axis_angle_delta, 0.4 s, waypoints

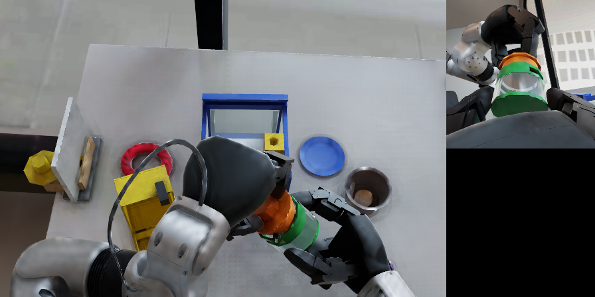R 239 -73 166, 11 89 45, 99 -4 -16, 57, tips -19 51 130, -21 118 124, -50 42 51. L 247 -36 210, 19 -28 -94, 73 -60 32, 25, tips -6 59 121, -2 94 123, 41 35 57. Camera 6 4 773, 49 1 -87, 1 -100 -1

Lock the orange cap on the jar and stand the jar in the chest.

right position: 0.0 0.0 0.0; rotation: 0.54 0.48 -0.69 0.3; gripper: 4.0; thumb: 0.0 0.0 0.0; index: 0.0 0.0 0.0
left position: -0.2 -0.7 -1.1; rotation: 0.45 0.88 -0.13 0.7; gripper: 0.0; thumb: 0.0 0.0 0.0; index: 0.0 0.0 0.0
